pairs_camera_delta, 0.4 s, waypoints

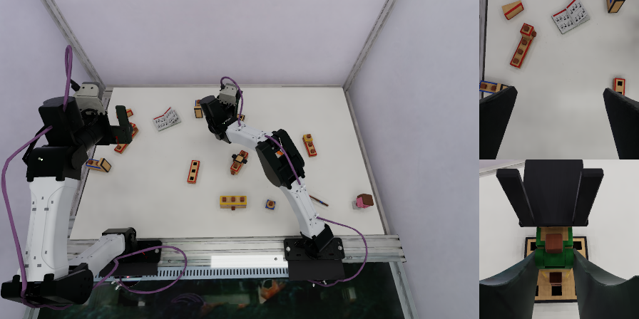R -35 -206 1059, 26 -63 73, 96 25 -13, 31. L -355 -93 737, 1 -52 85, 100 3 0, 87. Camera 928, 2 -48 -88

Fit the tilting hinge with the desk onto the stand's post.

R: position x=+2 y=-5 z=-3 rotation rx=+1.1 ry=+1.3 rz=+1.1 grip=-31 | L: position x=+0 y=+0 z=+0
